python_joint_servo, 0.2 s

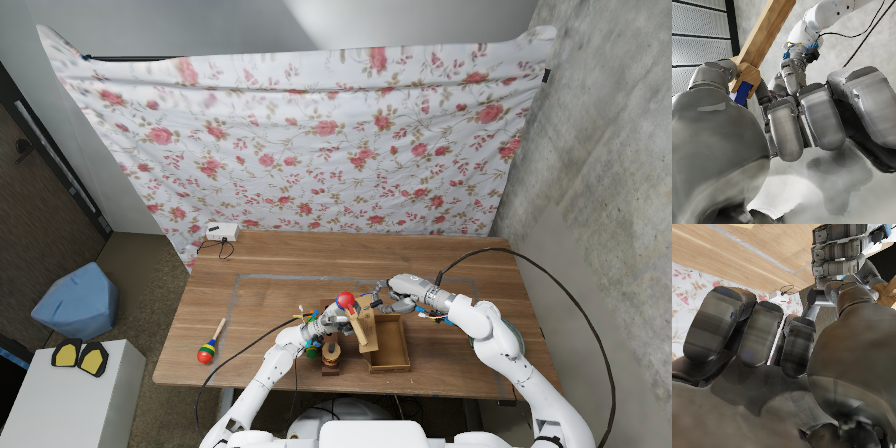R joints -50 -61 13 -147 16 -26 43, 407 -61 421, -5 57 -82, -98 -21 -8, 10, tips -52 -153 230, -52 -172 232, -29 -144 135, -8 -146 131, 11 -151 124. L joints 50 32 29 -100 -73 1 -56, 370 16 416, -65 -38 66, 46 -88 -5, 19, tips -65 151 222, -66 180 222, -32 151 125, -12 153 123, 9 160 116. Camera -103 62 1332, 67 0 -75, 0 -100 0
right.servo_j([-0.866, -1.065, 0.221, -2.565, 0.274, -0.447, 0.745])
right.gripper.move(0.010)
right.move_thumb(-0.052, -0.153, 0.230)
right.move_index(-0.052, -0.172, 0.232)
right.move_middle(-0.029, -0.144, 0.135)
right.move_ring(-0.008, -0.146, 0.131)
right.move_little(0.011, -0.151, 0.124)
left.servo_j([0.876, 0.552, 0.498, -1.753, -1.276, 0.015, -0.977])
left.gripper.move(0.019)
left.move_thumb(-0.065, 0.151, 0.222)
left.move_index(-0.066, 0.180, 0.222)
left.move_middle(-0.032, 0.151, 0.125)
left.move_ring(-0.012, 0.153, 0.123)
left.move_little(0.009, 0.160, 0.116)

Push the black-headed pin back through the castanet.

right.servo_j([-0.824, -1.071, 0.196, -2.584, 0.289, -0.476, 0.736])
right.gripper.move(0.000)
right.move_thumb(-0.052, -0.152, 0.231)
right.move_index(-0.051, -0.171, 0.231)
left.gripper.move(0.000)
left.move_thumb(-0.066, 0.151, 0.222)
